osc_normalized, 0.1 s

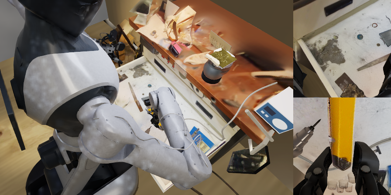R 280 -137 47, -1 -4 -100, 97 -23 0, 32. L 327 294 195, 76 -55 -34, -59 -81 0, 120. Camera -25 -457 933, 32 47 -82, 83 -56 0

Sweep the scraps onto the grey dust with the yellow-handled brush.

[0.029, 0.101, -0.010, 0.018, -0.007, 0.005, 1.00, 0.000, 0.000, 0.000, 0.000, 0.000, 0.000, -1.00]
